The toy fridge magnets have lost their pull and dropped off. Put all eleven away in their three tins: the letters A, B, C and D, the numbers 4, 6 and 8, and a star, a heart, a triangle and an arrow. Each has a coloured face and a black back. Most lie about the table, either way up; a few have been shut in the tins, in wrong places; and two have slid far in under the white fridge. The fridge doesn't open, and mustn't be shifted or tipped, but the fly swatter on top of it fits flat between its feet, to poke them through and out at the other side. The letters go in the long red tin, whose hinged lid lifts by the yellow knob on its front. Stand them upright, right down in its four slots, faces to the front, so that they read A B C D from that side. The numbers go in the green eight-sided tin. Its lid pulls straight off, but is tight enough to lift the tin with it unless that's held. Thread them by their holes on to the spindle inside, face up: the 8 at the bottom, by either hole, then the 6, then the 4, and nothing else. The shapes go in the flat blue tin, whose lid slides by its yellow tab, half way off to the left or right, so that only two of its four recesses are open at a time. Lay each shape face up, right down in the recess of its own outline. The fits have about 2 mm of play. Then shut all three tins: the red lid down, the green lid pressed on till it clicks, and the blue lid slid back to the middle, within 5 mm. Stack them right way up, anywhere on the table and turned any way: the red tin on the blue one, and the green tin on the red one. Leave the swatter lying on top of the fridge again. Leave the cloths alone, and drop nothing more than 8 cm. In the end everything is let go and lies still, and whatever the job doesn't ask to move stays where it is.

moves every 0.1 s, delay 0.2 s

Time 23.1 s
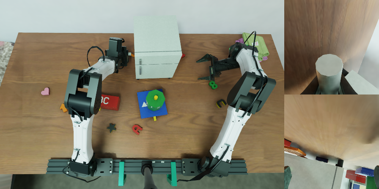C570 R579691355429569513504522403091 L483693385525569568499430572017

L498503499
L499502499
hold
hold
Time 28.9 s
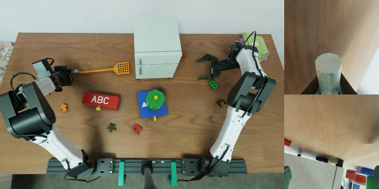C570 R579691355429569513504522403091 L411693357516570569493431572017

L508503502
L508502503
L510501504
L511501504
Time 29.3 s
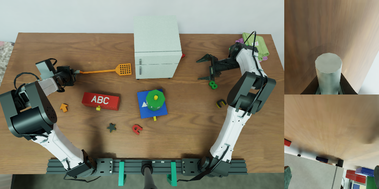C570 R579691355429569513504522403091 L413694357516571569495431572017

L511501504
L510501504
L510501504499499501490
L510500504
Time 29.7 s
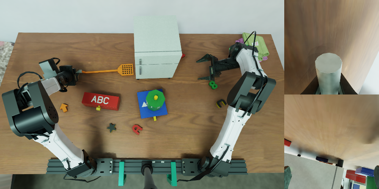C570 R579691355429569513504522403091 L416694358516571569496431572017

L510500504
L511500504
L511501504
L510501504
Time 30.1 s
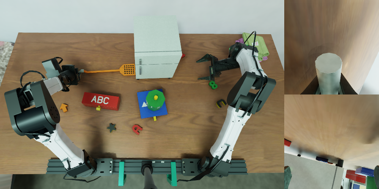C570 R579691355429569513504522403091 L419694359516571569497431572017

L510501504
L510501504
L509501504499499501490
L509501503
